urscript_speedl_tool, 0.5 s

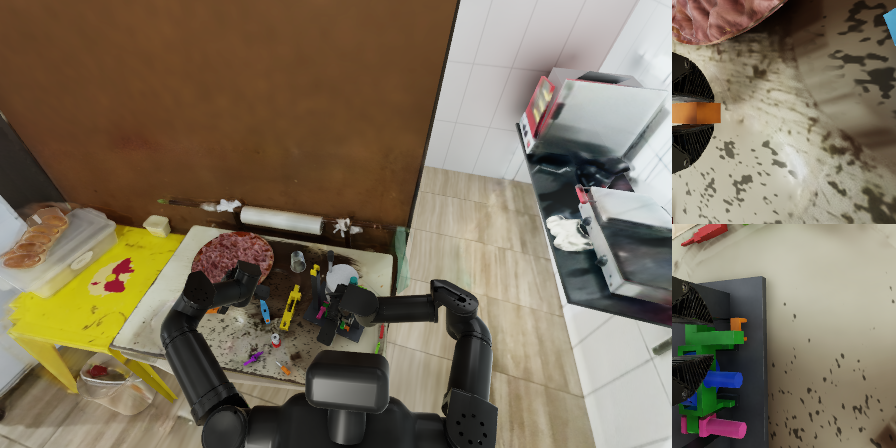R 44 1098 546, 8 97 24, -91 -3 42, 25. L -438 1171 624, -50 87 -3, 6 0 -100, 18. Camera 1207, 1 73 68, 100 -2 0

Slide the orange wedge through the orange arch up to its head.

speedl(in_tool([0.000, 0.000, 0.000, 0.00, 0.00, 0.00]), a=5) # right
rq_move(194) # right
speedl(in_tool([-0.027, 0.001, -0.046, 0.00, 0.00, 0.00]), a=5) # left
rq_move(255) # left
